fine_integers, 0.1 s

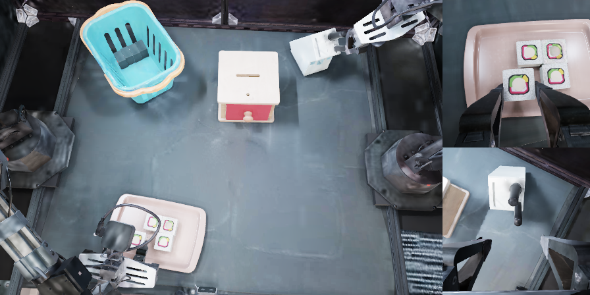R 228 -313 200, 29 17 -94, 45 -89 -2, 61. L -217 166 52, 63 -9 -77, -14 -99 0, 35. Camera -283 -21 827, 36 1 -93, 6 -100 1
22798,-31326,19997,-29231,-6956,-5007,6073,-21665,16600,5185,29035,-2095,10415,3525

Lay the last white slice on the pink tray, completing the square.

22770,-31347,19982,-29237,-6976,-4987,6156,-21469,16511,4027,29032,-1953,10318,0
